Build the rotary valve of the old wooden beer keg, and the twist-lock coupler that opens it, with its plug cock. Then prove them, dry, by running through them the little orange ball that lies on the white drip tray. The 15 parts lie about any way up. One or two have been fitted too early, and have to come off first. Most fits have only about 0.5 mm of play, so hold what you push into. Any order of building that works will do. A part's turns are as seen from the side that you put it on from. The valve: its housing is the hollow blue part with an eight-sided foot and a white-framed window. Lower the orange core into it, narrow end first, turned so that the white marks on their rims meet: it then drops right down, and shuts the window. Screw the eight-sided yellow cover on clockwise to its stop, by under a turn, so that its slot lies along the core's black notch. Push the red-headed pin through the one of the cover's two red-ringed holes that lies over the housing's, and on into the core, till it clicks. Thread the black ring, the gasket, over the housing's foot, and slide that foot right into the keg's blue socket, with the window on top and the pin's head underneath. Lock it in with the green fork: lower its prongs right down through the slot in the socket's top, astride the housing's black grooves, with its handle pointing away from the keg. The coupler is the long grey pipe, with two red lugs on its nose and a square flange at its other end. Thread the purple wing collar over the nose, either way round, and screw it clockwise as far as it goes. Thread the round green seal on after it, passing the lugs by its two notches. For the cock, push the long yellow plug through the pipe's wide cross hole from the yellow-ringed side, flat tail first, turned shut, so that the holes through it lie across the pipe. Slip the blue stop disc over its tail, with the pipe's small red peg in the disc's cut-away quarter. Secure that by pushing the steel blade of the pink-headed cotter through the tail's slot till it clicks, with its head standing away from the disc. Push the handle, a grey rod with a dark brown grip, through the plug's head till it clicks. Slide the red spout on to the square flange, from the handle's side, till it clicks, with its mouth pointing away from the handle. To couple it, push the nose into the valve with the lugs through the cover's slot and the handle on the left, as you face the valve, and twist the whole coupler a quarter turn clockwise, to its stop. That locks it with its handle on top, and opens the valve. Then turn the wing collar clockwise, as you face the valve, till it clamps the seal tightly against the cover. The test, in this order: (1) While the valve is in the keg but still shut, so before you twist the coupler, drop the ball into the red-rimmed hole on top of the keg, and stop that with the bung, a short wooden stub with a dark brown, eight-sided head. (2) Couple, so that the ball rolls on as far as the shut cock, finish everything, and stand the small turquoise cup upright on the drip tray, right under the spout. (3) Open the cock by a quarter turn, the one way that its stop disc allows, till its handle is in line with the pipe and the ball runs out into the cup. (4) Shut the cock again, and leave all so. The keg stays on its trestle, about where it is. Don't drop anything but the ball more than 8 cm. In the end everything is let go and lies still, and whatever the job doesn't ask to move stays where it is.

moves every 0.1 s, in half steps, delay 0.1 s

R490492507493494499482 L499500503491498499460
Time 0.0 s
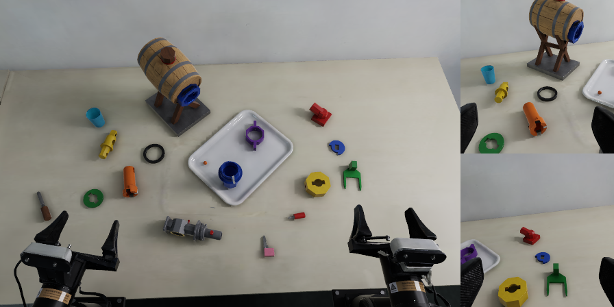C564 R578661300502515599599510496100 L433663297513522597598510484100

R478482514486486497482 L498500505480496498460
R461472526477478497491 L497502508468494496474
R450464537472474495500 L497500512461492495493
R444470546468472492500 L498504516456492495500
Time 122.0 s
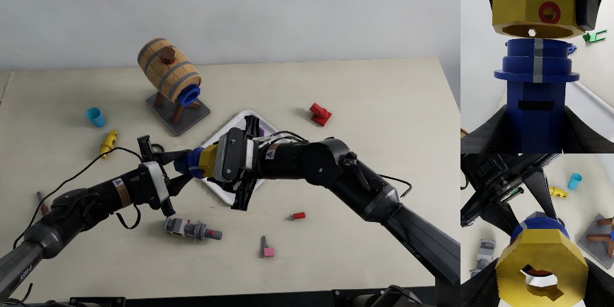C564 R494644317427563528516477596062 L484654323581527553526564428041

R499502503
R499502503
R499504503
R499502503
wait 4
R497504499498498501490
R492506497
R490508498
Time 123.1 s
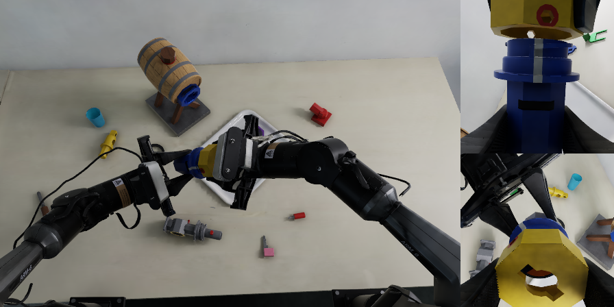C564 R494644317427563527516477596062 L484654323581527553526564428041

R490508498
R488508498
R489506500
R491504499
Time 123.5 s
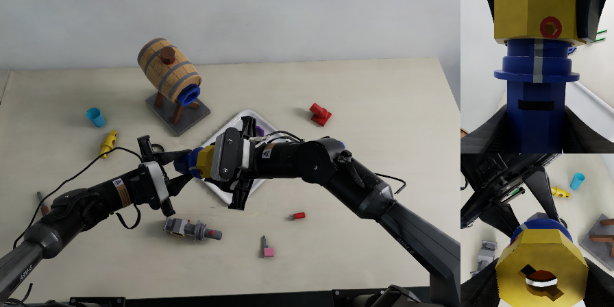C564 R493646317427563526516478596062 L484654323581527553526564428041

R493502499
R495500498
R495500498
R495500498
hold
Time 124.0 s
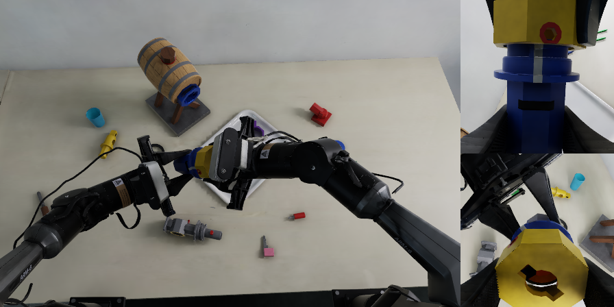C564 R492646317427563526516478596062 L484654323581527553526564428041

hold
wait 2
R498504501
R494506502
R493508503
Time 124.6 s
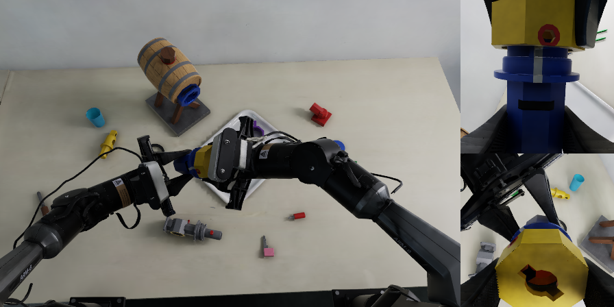C564 R492646317427563527516478596062 L484654323581527553526564428041

R493510503
R491508504
R490508502
R490508502
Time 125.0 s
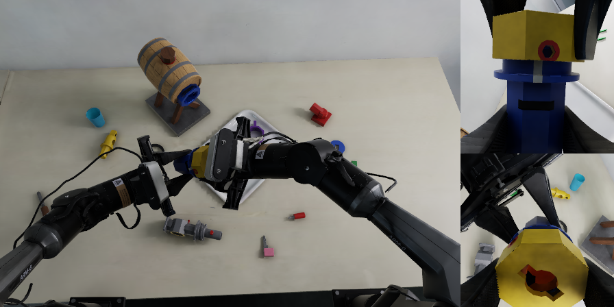C564 R490648318427563527516478596062 L484654323581527553526564428041

R493508503
R494504502
hold
hold
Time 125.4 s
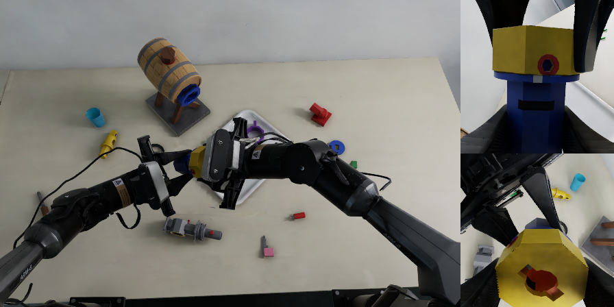C564 R489649318427563527516478596062 L484654323581527553526564428041

hold
R500500500488508503490 L500500500504498498490
R498500501477518508490 L500498500507494497490
R499500498467526510490 L500500500511492495490
R498502496462528512490 L501500497511490495490
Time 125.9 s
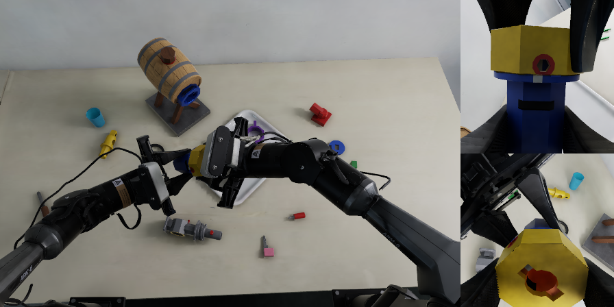C564 R489648319427562527522484596062 L484654323580525555528566430041

R500502496462528512490 L501500497513490494490
R500502496462528512490 L501500497514490496490
R499500494461528515490 L501498497514490496490
R499500494461530515490 L500498496513492494490
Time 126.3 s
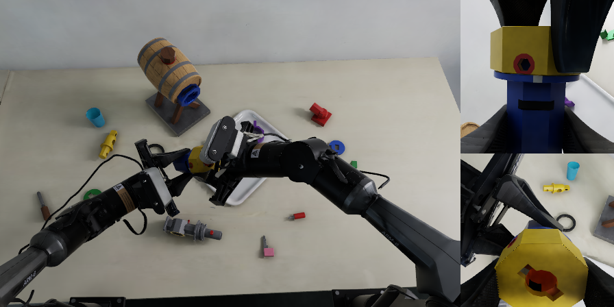C564 R489648319427563527538503593062 L483654324577519561534569436041

R499500494461530515490 L500498496513492494490
R499500494461530515490 L502500495513492494490
R499500494461528515490 L502500495514492496490
R499500494460528513490 L502500495514492496490
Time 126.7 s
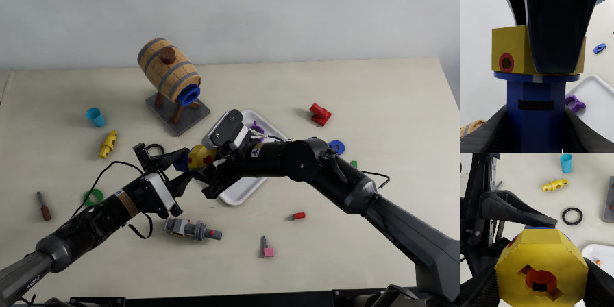C564 R488648319427562528550522584062 L483653324574514566538572442041

R499500494460528513490 L502500495514492496490
R499502494461530515490 L502500495514492496490
R499500494461530515490 L500500496514492496490
R500500496461530515490 L500500496514492496490
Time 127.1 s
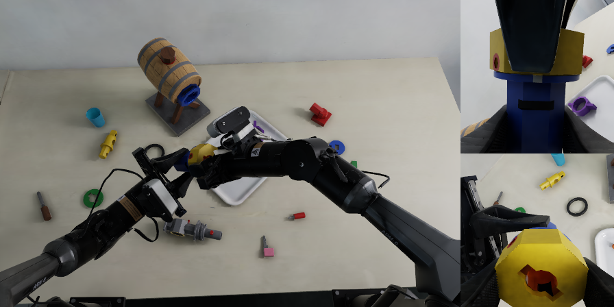C564 R488648319427562527562544565062 L483653324570507572544575450041

R500500496461530515490 L502500495514492496490
R500500496462530514490 L502500495514492496490
R500500496462528514490 L502500495512492497490
R500500496462530514490 L499500494513492499490
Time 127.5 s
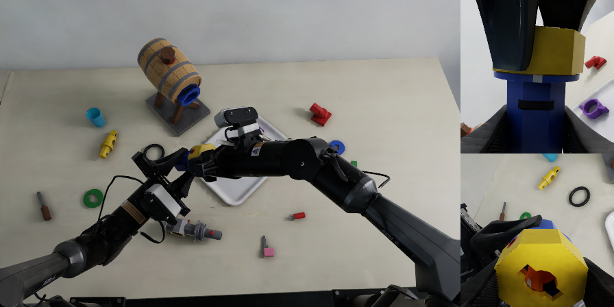C564 R488647319427562528567560544062 L483653324565500576549576458041

R500500496474520509490 L501500493511494500490
R500502496483512505490 L501502493507498501490
R501500497491506504490 L501502493
R501500497491506504490 L502500495
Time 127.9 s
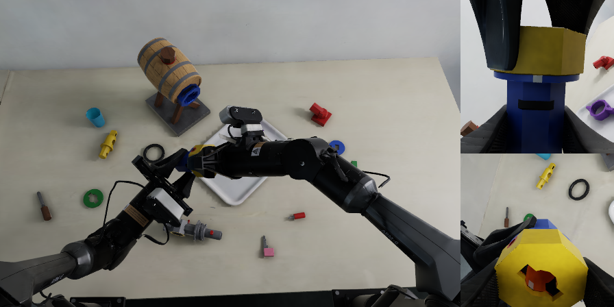C564 R488647319427562528568566532062 L483653324563497578551577462041

R501500497491506504490 L502500495
R500500496491506504490 L502500495
R500500496491506504490 L500500496
R498498496493506503490 L500498496
R499498498493506503490 L501498497
R500496500493504505490
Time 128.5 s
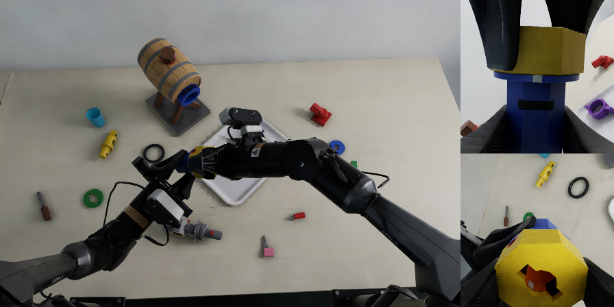C564 R488648319427563527568566532062 L483654324563497578551577462041

R500496500495504504490 L502496499
R500496500495504504490 L502496499
R500496500495504504490 L500494500
R500496500494504502490 L500494500
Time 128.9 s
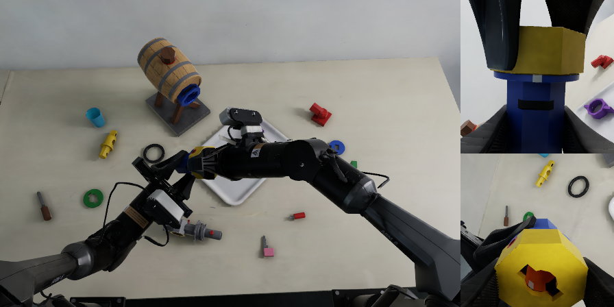C564 R488648319427563527568566531062 L483654324563497578551577462041

R500496500496504502515 L500494500
R500496500497504503515 L500494500
R500496500504496500510 L500496500
R503500503520486491500 L498500501494500492490
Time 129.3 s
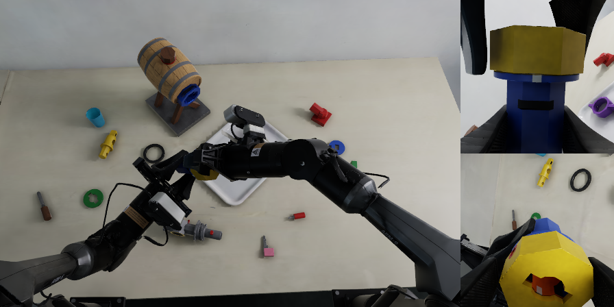C564 R487647318426561526566573517075 L483653323563496577547581465041

R505504502521484489500 L498502501492500492490
R504504500519486489500 L498502501493500494490
R503502501516488491500 L498502501496500495490
R515494495512490493500
